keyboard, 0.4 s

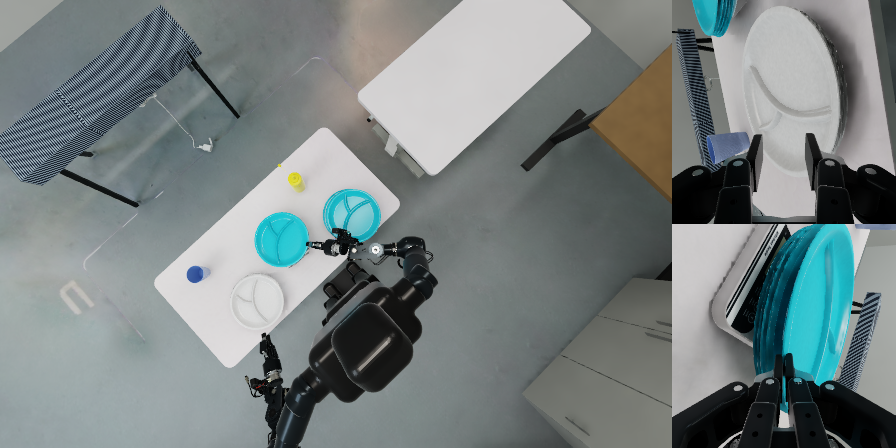R -132 1365 25, -80 58 13, -58 -81 8, 5. L -317 1329 -390, -35 57 74, 24 82 -52, 35. Camera 1461, 0 100 9, 100 0 0

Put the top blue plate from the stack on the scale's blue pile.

R> d1 z14
